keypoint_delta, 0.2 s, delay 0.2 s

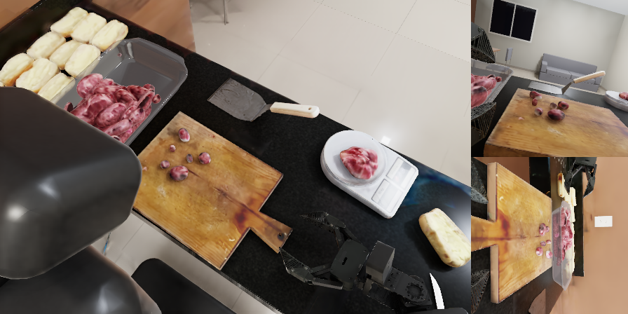R 108 695 202, -78 26 57, 58 -1 81, 83. L -316 639 317, 68 23 70, 4 93 -36, 53. Camera 763, 0 88 48, 100 0 0

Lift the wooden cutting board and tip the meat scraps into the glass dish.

R500508495497497495502501502 L522587432503464521503465491
